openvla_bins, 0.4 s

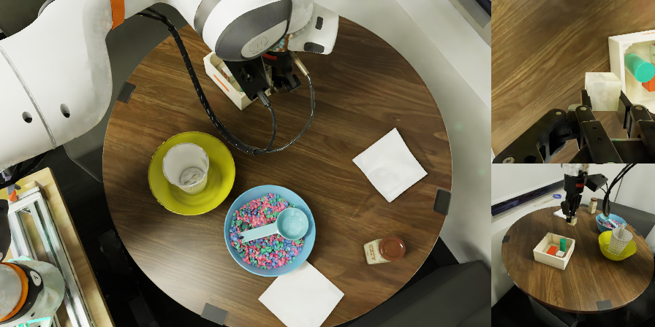R 49 -160 776, -1 29 96, -52 -82 25, 29. Camera 827, 0 -31 -95

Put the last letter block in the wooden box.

111 88 141 128 125 113 1
